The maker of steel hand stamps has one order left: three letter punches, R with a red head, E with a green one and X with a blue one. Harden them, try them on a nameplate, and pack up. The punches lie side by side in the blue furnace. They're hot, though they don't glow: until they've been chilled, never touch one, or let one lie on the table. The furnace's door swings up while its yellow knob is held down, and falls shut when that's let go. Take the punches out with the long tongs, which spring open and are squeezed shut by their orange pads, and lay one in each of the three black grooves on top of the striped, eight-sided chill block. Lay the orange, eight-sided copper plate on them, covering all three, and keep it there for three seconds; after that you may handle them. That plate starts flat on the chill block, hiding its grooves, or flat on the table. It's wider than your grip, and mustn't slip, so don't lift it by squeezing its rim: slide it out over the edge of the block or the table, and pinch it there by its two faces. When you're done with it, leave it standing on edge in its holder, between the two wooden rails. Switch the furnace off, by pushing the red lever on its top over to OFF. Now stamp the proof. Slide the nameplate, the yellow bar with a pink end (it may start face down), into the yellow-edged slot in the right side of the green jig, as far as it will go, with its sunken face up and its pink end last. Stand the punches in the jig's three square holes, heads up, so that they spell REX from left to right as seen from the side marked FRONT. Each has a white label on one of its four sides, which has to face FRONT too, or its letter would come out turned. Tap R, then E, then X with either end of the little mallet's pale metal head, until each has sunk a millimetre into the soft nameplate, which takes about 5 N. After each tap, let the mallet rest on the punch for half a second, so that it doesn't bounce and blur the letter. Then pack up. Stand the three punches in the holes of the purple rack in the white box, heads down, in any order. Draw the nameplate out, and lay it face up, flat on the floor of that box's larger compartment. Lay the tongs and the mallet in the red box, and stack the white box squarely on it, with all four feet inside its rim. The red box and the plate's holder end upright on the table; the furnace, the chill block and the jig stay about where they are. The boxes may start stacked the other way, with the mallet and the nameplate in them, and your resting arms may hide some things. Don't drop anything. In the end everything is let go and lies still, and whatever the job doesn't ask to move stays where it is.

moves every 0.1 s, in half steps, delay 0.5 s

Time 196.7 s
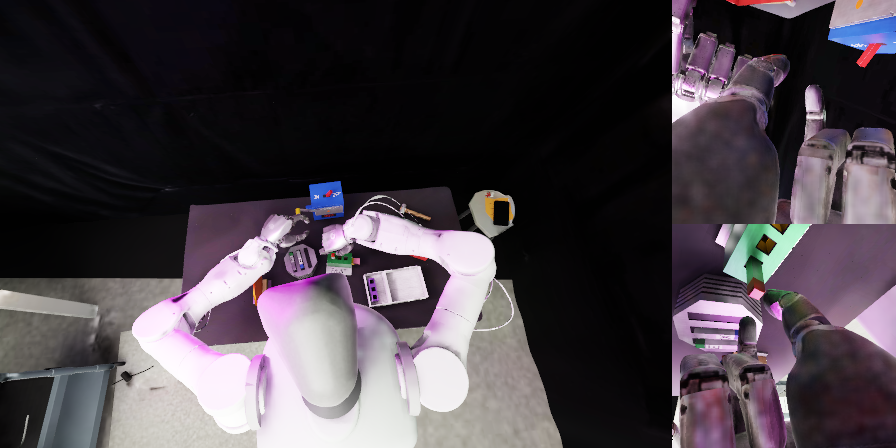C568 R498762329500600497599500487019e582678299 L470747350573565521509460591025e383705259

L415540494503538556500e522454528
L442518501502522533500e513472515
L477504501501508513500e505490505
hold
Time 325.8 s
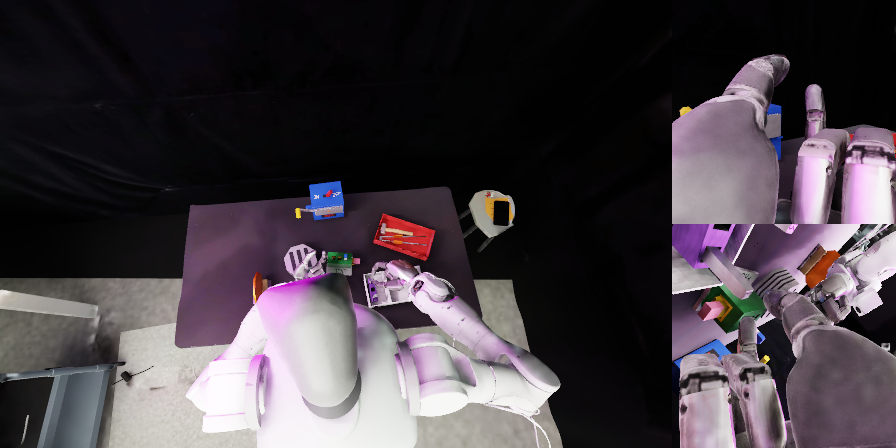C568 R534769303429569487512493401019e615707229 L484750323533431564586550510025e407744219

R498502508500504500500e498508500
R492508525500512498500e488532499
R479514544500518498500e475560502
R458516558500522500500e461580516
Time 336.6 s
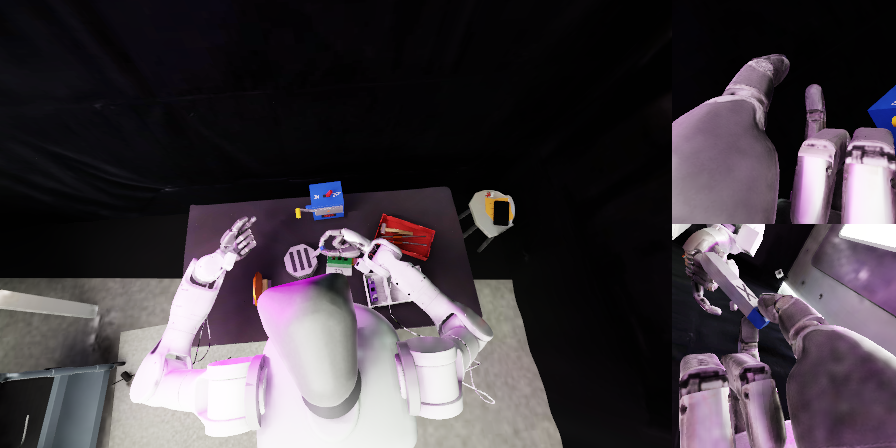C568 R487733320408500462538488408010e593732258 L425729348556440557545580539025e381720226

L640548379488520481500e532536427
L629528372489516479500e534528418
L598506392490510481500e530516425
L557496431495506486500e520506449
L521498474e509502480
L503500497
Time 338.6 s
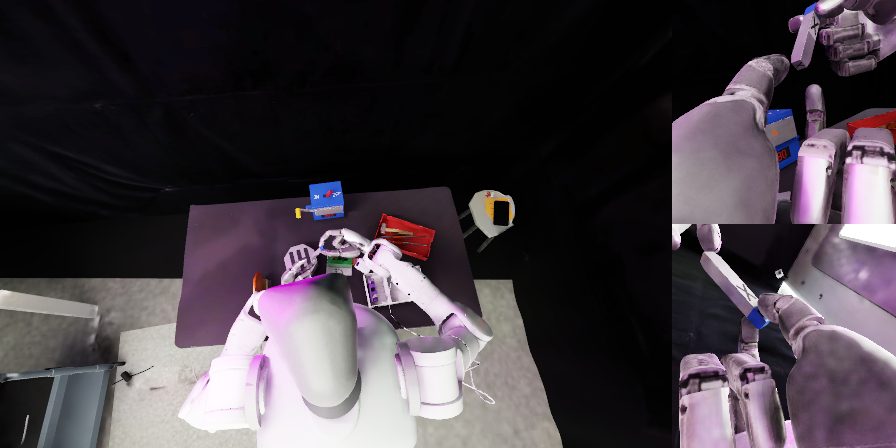C568 R487733320408500462538488408010e593732258 L476750317548431554575564515025e404742210

L518478510505492503500e494500515
L519476517e485498527
L509484513500500500469
L503496503500500500469
L500500500500500500493
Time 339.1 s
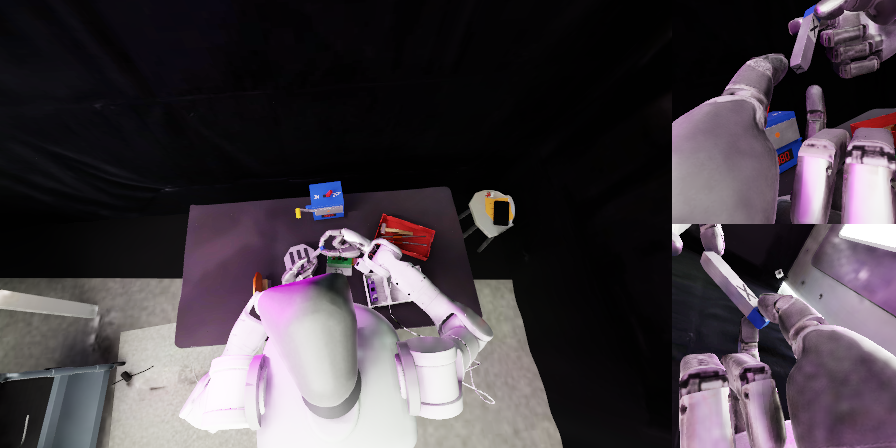C568 R487733320408500462538488408010e593732258 L477749317547430554574565519028e405742210

L500500500500500500493
L500500500500500500493
hold
hold
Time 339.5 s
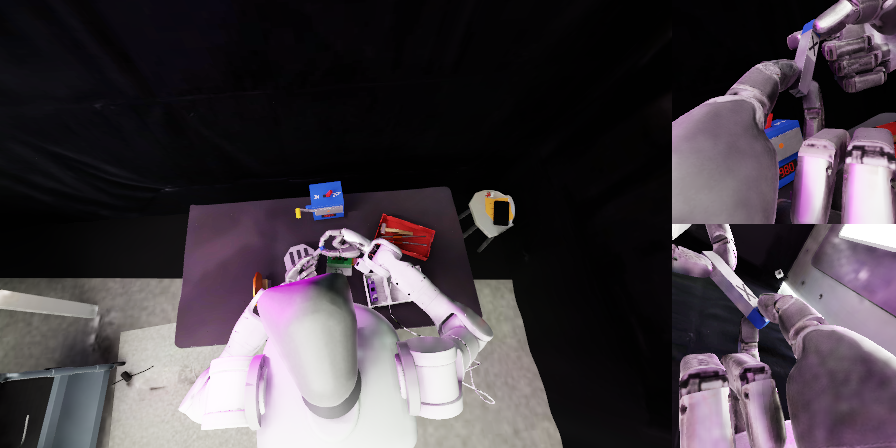C568 R487733320408500462538488408010e593732258 L479745320547430554573565522010e404742213

hold
hold
R500500500500500500520
R500500500500500500520
R500500500500500500514
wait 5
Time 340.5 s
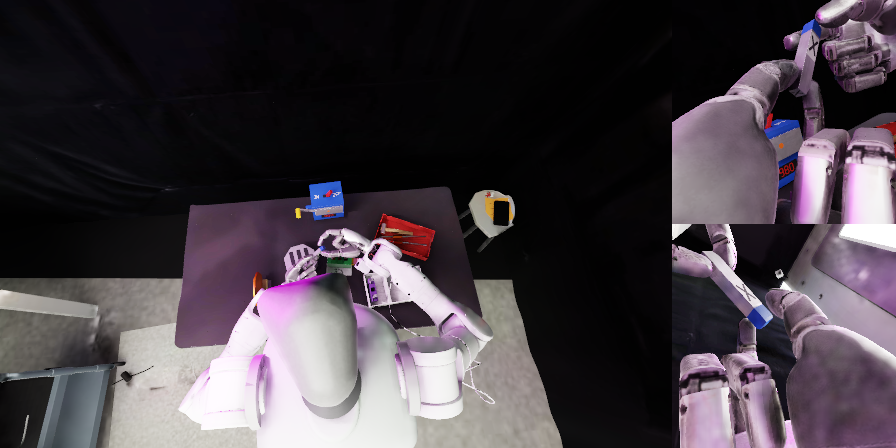C568 R487733320408500462538488408024e593732258 L479745320547430554573565522010e404742213

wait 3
R530508521495512503500e511496488
R613530568486538507500e539482458
R709550607478564507500e568460432
R766550610481576504500e577438426
R754534583490570498500e566432438
R670516545495546495500e542450463
R567504514499516498500e516478485
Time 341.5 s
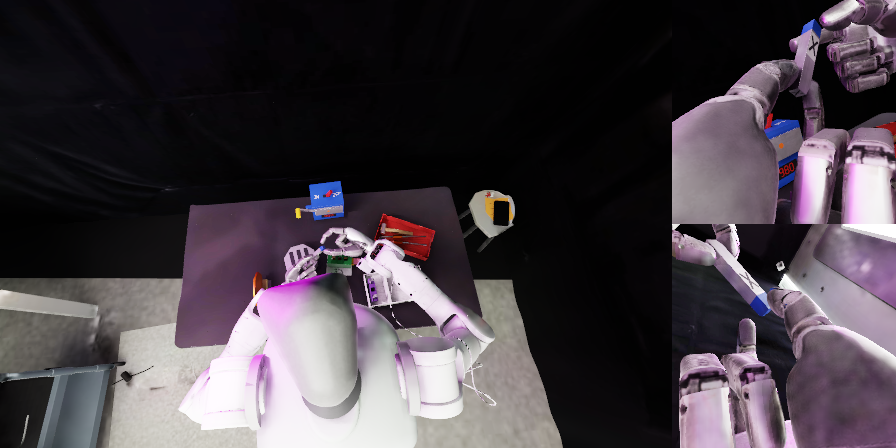C568 R493734324405497470530486406025e595730255 L479745320547430554573565522010e404742213

R512500501
hold
hold
hold
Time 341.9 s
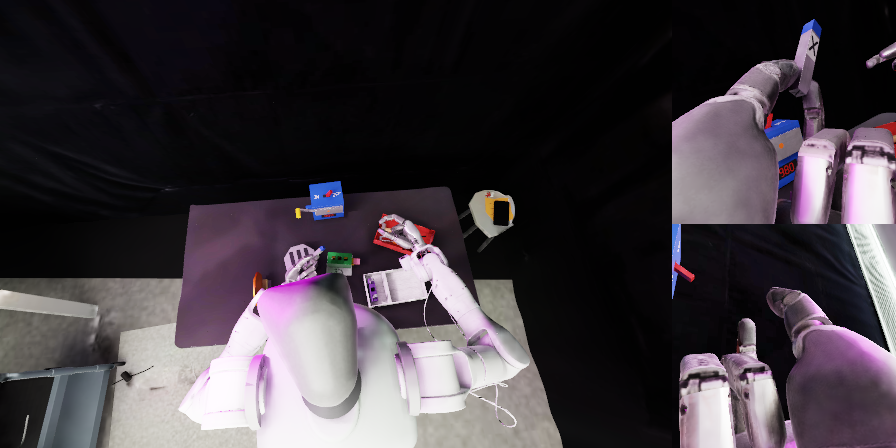C568 R540741344402494519483476404025e608720243 L479745320547430554573565522010e404742213

L504500501e500500502
L514496503505502503493e502504511
L525490508512504509493e505506522
L538482511520504513493e507508532
L551478512525504516493e508510543
L561472510532506520493e510510554
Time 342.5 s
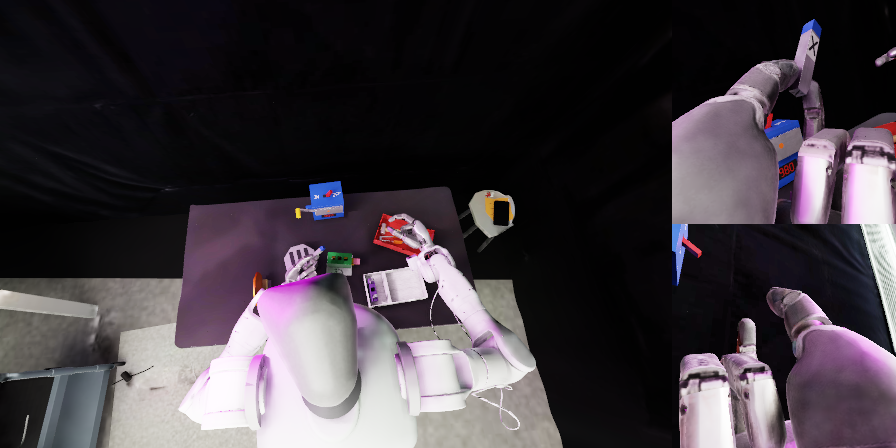C568 R544742345403495523479476405025e610718241 L480745320547430554573565522010e404742214

L572466509538508521493e511508564
L581462507543510525493e513504573
L588460500551512527493e516500580
L594458492557514528493e517494586
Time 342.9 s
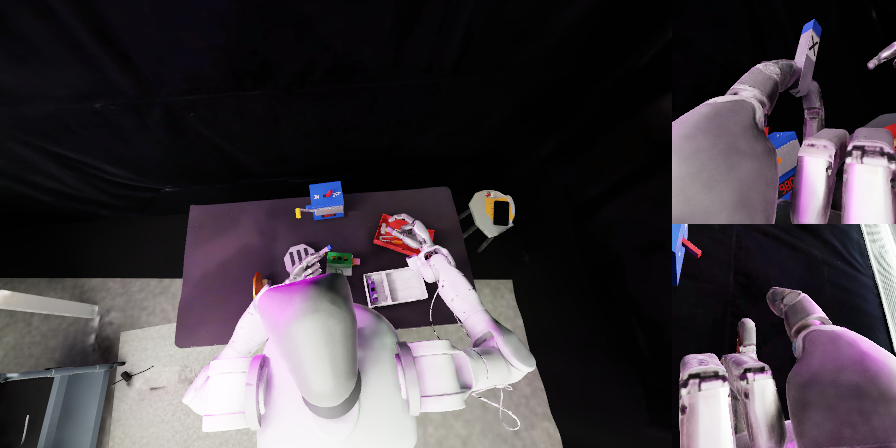C568 R544742345403495523479476405025e610718241 L486743321554429545568568527010e405743219

L596458484561516529493e516486590
L596464476565518530493e515478592
L592472466571520531493e515468592
L588482459575522532493e515460592
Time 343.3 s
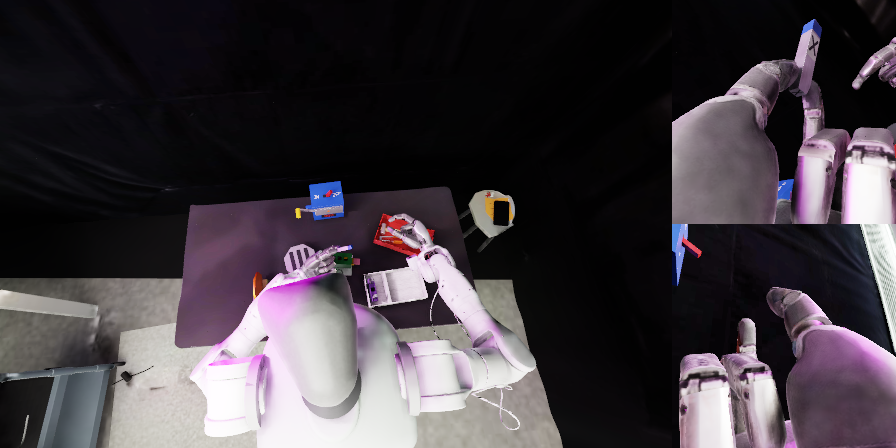C568 R544742345403495523479476405025e610718241 L501737324569430519558569544010e408744233

L580494457575524532493e516452588
L568508455575526532493e517446584
L553522457575528532493e515440577
L540536462572528534493e514434571
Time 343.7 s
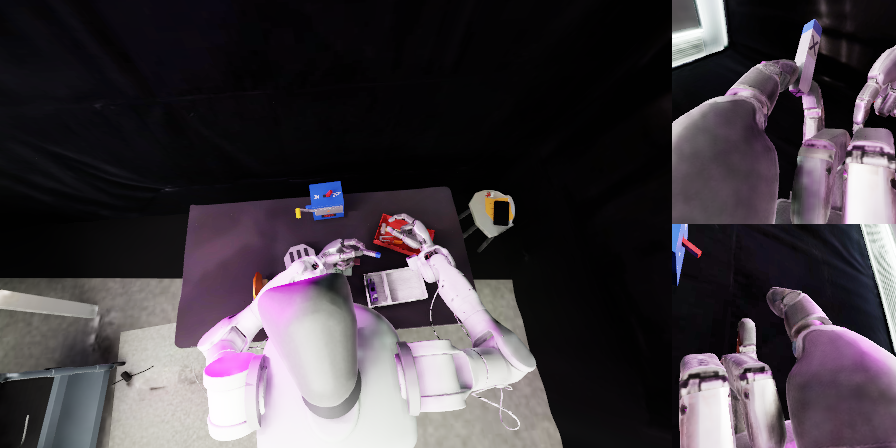C568 R544742345403495523479476405025e610718241 L521729321583448480550555567010e411741252

L525544471570528533493e514432563
L510550484566530532493e516432555
L497554493560528533493e514434546
L489552502554526531493e512436538
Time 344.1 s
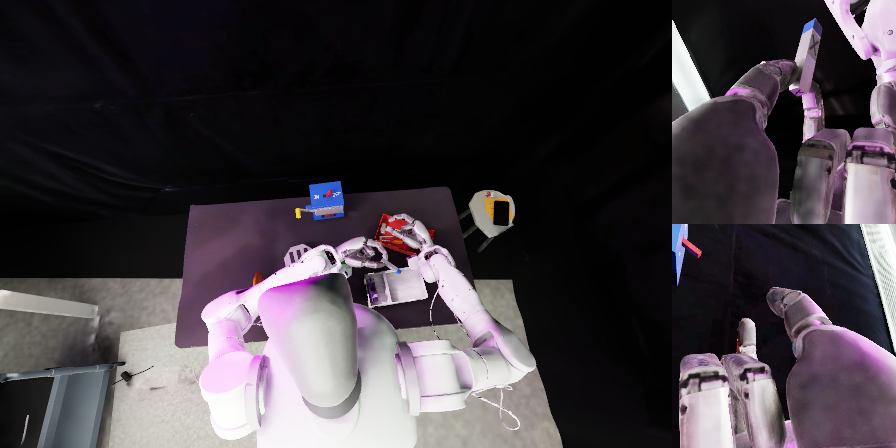C568 R544742345403495523479476405025e610718241 L537729313584491446554525580010e414730270

L481548510547524528493e511442531
L478542515540520524493e509450525
L478532515532516522493e506460518
L482522514523510516493e505470512
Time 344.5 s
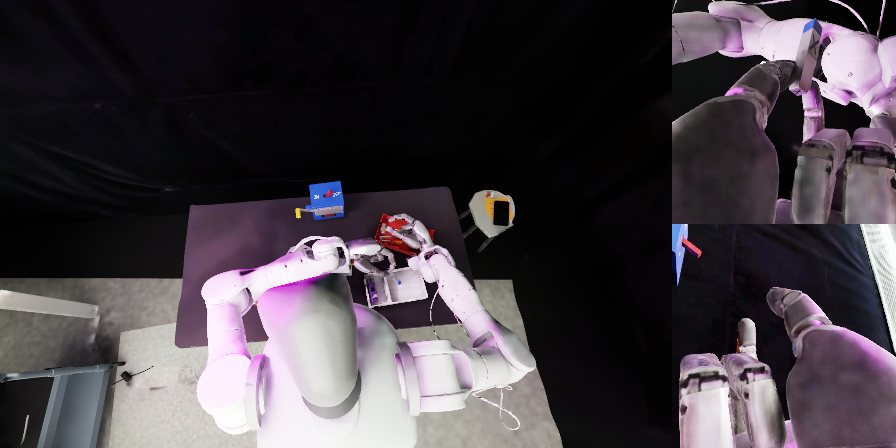C568 R544742345403495523479476405025e610718241 L541737308567541438568500574010e417717283

L490512508512506509493e503482507
L497504503e501494502
hold
hold
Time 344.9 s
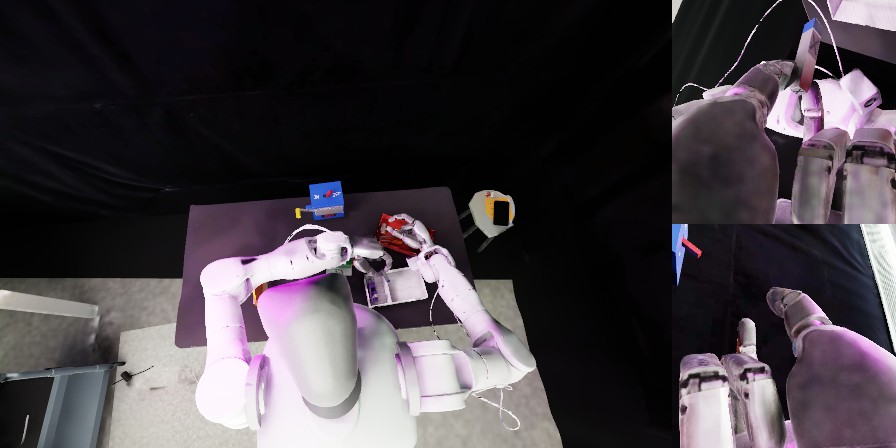C568 R544742345403495523479476405025e610718241 L538746310546572448579493560010e419705289

hold
hold
L504526482510512509493e515492508
L503582453534538529493e550470522
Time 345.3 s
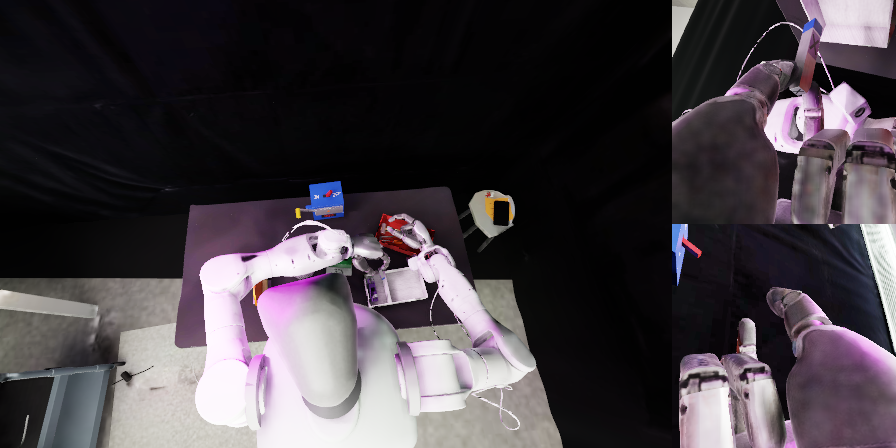C568 R544742345403495523479476405025e610718241 L536749312540579452582493557010e421701291

L489620444551558543493e576452528
L480596462543548537493e565458522
L489540487519520517493e529480509
L498506500503504503493
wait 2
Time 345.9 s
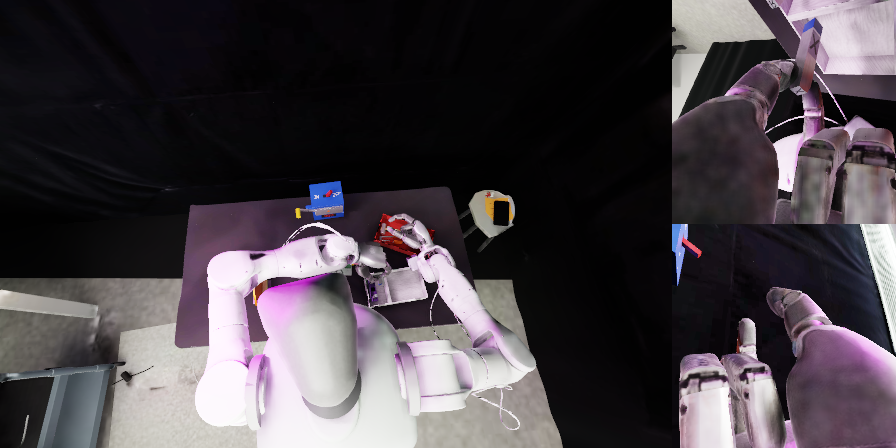C568 R544742345403495523479476405025e610718241 L537760305519590461592497539010e426698293

hold
hold
L499502498
L499506496
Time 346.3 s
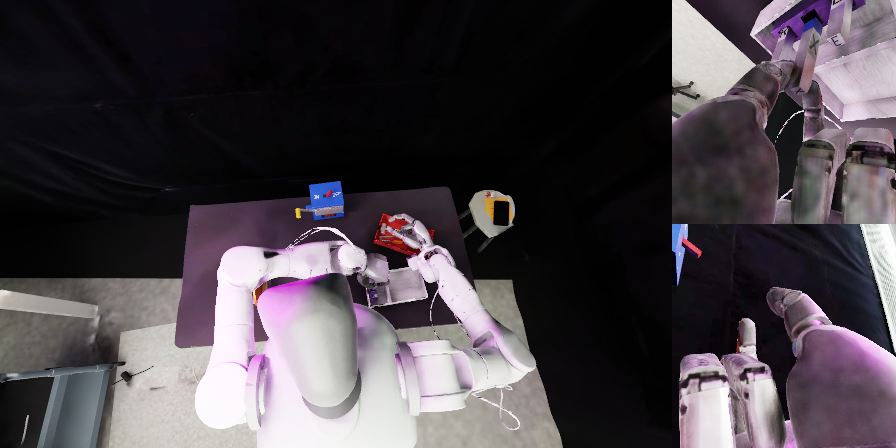C568 R544742345403495523479476405025e610718241 L535769302503596472597504525010e433694295

L499504498
L498504500
L499506498500502500493
L499504498
L500504500
L500506500e497518497
L500508500e497520495
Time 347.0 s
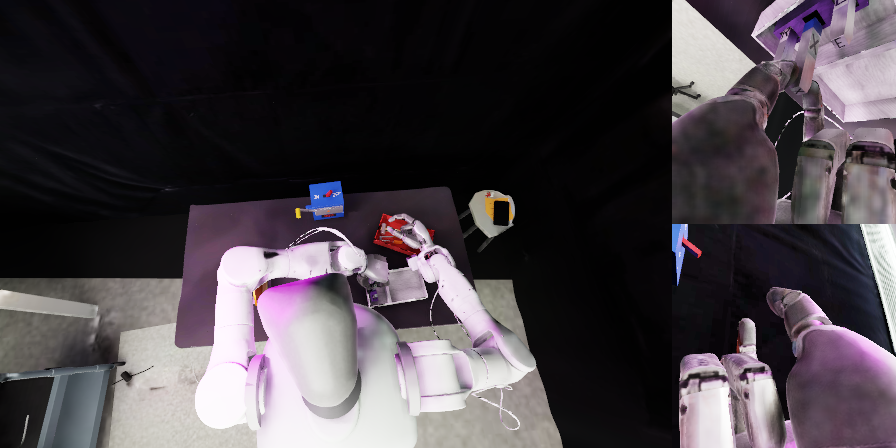C568 R544742345403495523479476405025e610718241 L535769301503596472597504525010e433694295

L500508500
L500506500
L500506500
L498508500
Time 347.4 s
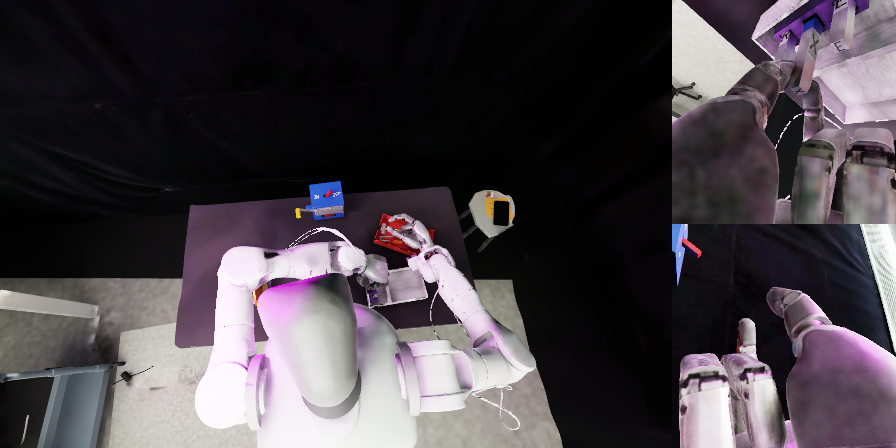C568 R544742345403495523479476405025e610718241 L535770301503596472597504524010e433695295

L498508500
L500508500
L500508500
L500506500
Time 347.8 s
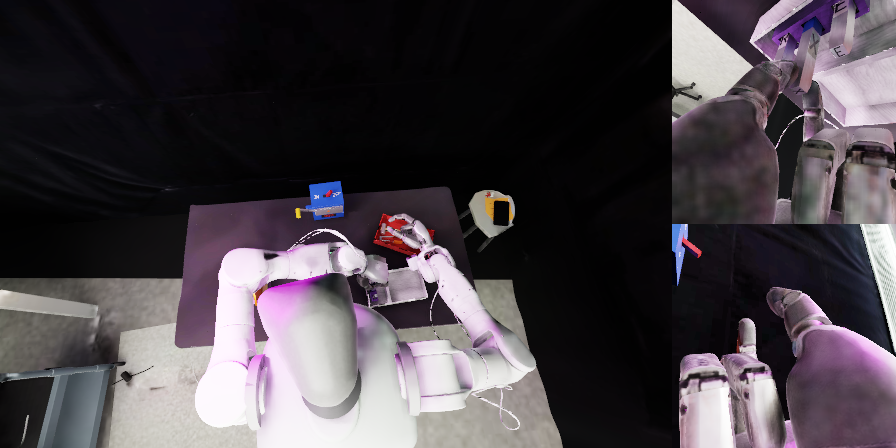C568 R544742345403495523479476405025e610718241 L535772301503596472597504524010e432697294

L500506500
L500508500e497516495
L500508500e497518495
L500508500
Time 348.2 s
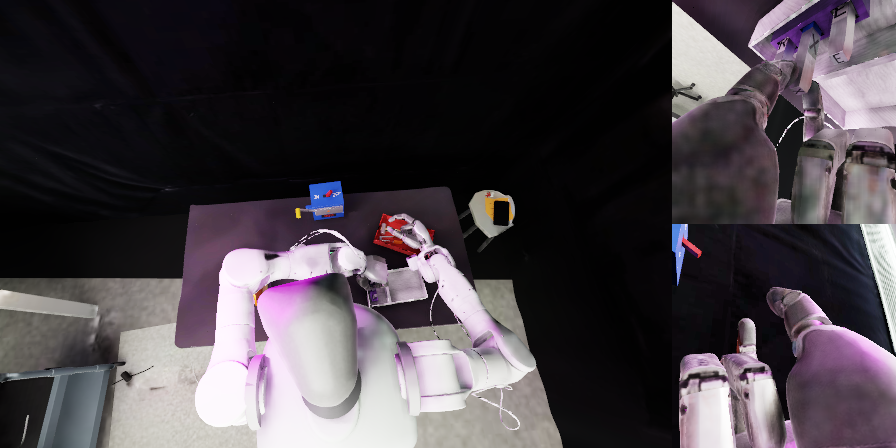C568 R544742345403495523479476405025e610718241 L535773301503596472597504524010e433698294

L500506500
L500506500
L498506500
L499508498
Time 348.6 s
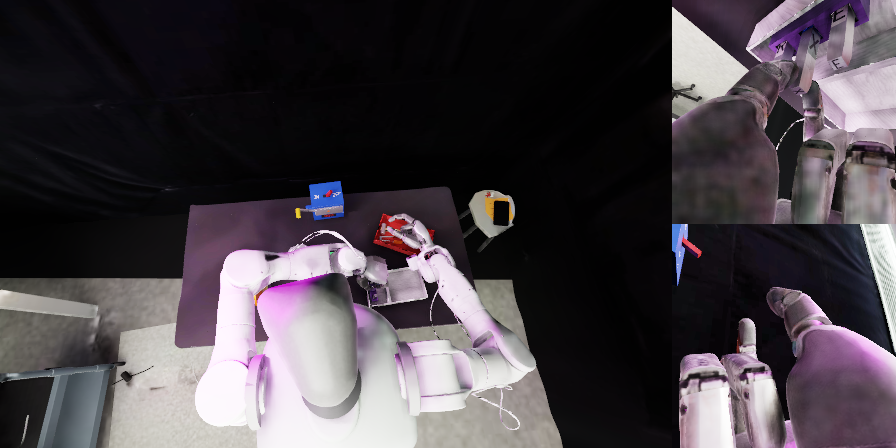C568 R544742345403495523479476405025e610718241 L535775301503596472597504524010e433700294

L500508500
L500506500
L500504500500500500514
L500502500500500500514
